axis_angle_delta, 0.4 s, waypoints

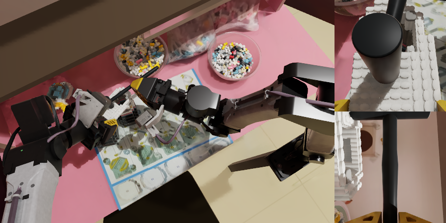R 370 36 147, 80 60 -1, 0 1 100, 10. L 352 145 121, 27 -67 -69, -93 -36 -1, 55. Camera 123 84 728, 25 -14 -96, -50 -87 0

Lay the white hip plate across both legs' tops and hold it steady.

right position: -0.1 -0.1 3.5; rotation: -0.04 1.00 -0.08 0.9; gripper: 0.0
left position: -0.2 0.0 -0.3; rotation: 0.79 0.51 0.34 0.8; gripper: 3.5
